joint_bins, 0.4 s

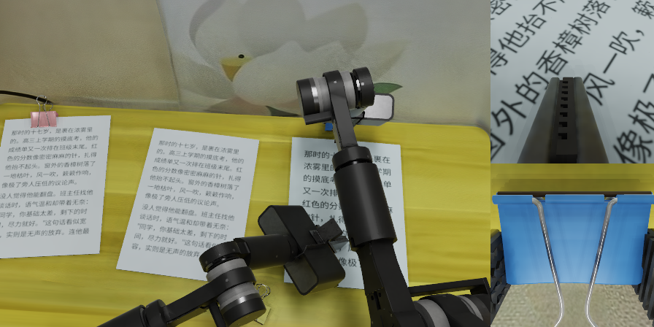R joints -52 111 89 -59 157 -72 15, 734 -173 43, 47 -2 -88, 4 100 0, 49. L joints -101 -108 153 -83 3 54 -6, 487 -165 19, 39 -67 -63, -86 -50 0, 0. Camera 59 -22 941, 53 2 -85, 4 -100 0

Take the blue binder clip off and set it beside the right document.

101 129 130 61 126 92 108 23 128 128 128 128 128 128 128 0
